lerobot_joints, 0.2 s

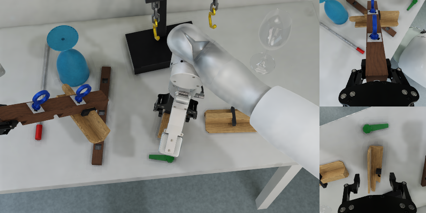R joints 101 -1 -116 -45 13 -35 67, 540 -5 116, 7 9 -99, 22 97 10, 56. L joints -127 71 119 -85 -51 40 -67, 483 334 257, 34 -47 -82, -82 -57 -2, 34. Camera 93 53 1040, 45 -2 -89, -5 -100 0
{"right_j1.pos": 101.0, "right_j2.pos": -1.2, "right_j3.pos": -116.4, "right_j4.pos": -45.2, "right_j5.pos": 13.0, "right_j6.pos": -35.0, "right_j7.pos": 66.5, "right_grip.pos": 84, "left_j1.pos": -126.6, "left_j2.pos": 70.8, "left_j3.pos": 119.1, "left_j4.pos": -85.1, "left_j5.pos": -50.7, "left_j6.pos": 39.7, "left_j7.pos": -66.6, "left_grip.pos": 50}

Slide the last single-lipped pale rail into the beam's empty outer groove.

{"right_j1.pos": 102.5, "right_j2.pos": 0.0, "right_j3.pos": -117.7, "right_j4.pos": -52.3, "right_j5.pos": 9.7, "right_j6.pos": -28.2, "right_j7.pos": 63.6, "right_grip.pos": 84, "left_j1.pos": -126.6, "left_j2.pos": 70.8, "left_j3.pos": 119.1, "left_j4.pos": -85.1, "left_j5.pos": -50.7, "left_j6.pos": 39.7, "left_j7.pos": -66.6, "left_grip.pos": 0}
